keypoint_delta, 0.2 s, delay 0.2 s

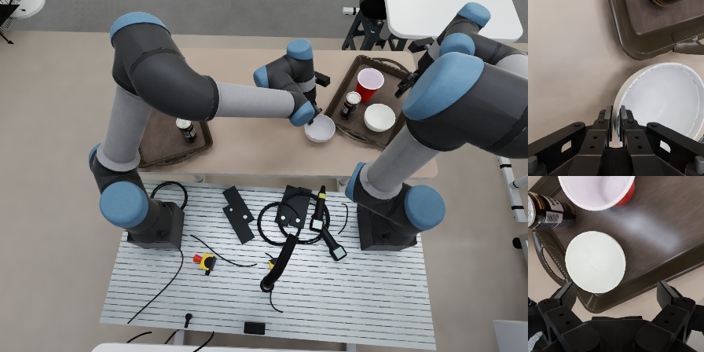R 495 830 648, -22 97 -12, 85 25 46, 85. L 168 936 608, 22 94 -25, 65 -33 -69, 7. Camera 988, 0 93 38, 100 0 0

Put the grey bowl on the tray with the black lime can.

R500500500496498498503500502 L500458499497502507506498498
